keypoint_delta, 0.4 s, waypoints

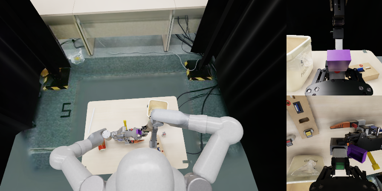R 4 1081 291, -24 97 -3, -97 -24 -5, 20. L -23 1150 291, 100 0 6, 6 0 -100, 30. Camera 1299, -1 89 46, 100 2 0

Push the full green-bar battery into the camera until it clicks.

R500506498481496499520505501 L500500500498500530502499470
